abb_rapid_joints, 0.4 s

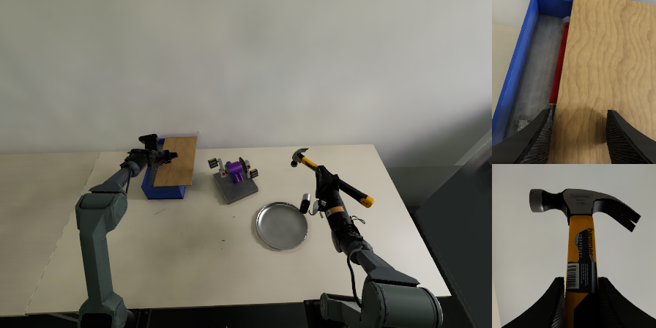R joints -8 74 -21 -17 -48 -80, 359 -308 282, 100 7 1, -1 0 100, 25. L joints -3 132 -102 3 26 -13, 597 275 107, 64 -1 -77, 10 -99 11, 41. Camera -111 -55 895, 64 -2 -77, -4 -100 0
T_ROB_R: MoveAbsJ [-8.2,73.9,-20.6,-16.5,-48.0,-80.1], vmax, fine, tool0;
T_ROB_R: g_MoveTo 25.5;
T_ROB_L: MoveAbsJ [-2.8,132.3,-102.3,3.0,25.6,-13.4], vmax, fine, tool0;
T_ROB_L: g_MoveTo 41.1;

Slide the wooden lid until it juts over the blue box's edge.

T_ROB_R: g_MoveTo 0.0;
T_ROB_L: MoveAbsJ [-2.1,127.5,-100.4,0.3,26.9,-7.3], vmax, fine, tool0;
T_ROB_L: g_MoveTo 40.4;
